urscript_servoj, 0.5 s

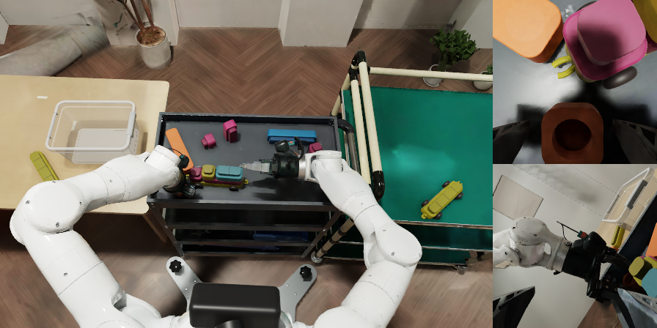R joints -26 -50 8 -65 101 39 60, 471 -1 263, -4 100 -1, 49 1 -87, 67. L joints -24 -49 54 -96 -124 40 14, 459 209 110, 17 -8 -98, -46 -89 -1, 67. Camera 8 -3 1199, 45 0 -89, 4 -100 3
servoj([-0.4576, -0.8785, 0.1391, -1.1303, 1.7681, 0.6865, 1.0535]) # right
rq_move(26) # right
servoj([-0.4215, -0.8619, 0.9429, -1.6725, -2.1675, 0.6994, 0.2489]) # left
rq_move(27) # left

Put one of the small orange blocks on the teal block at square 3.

servoj([-0.5872, -0.8107, 0.1940, -1.2867, 2.0980, 0.7332, 0.8724]) # right
rq_move(22) # right
servoj([-0.5145, -0.7903, 0.9476, -1.7484, -2.1447, 0.7194, 0.2361]) # left
rq_move(255) # left
